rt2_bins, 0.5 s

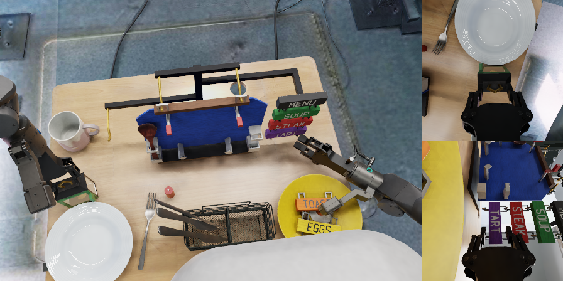R 379 -229 73, 65 76 0, 0 0 100, 41. L 339 355 123, -25 -6 -97, -22 98 0, 49. Camera 96 43 912, 36 -5 -93, -13 -99 0

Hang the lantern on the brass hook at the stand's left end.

0 128 128 128 128 128 128 108 127 128 127 128 129 128 255
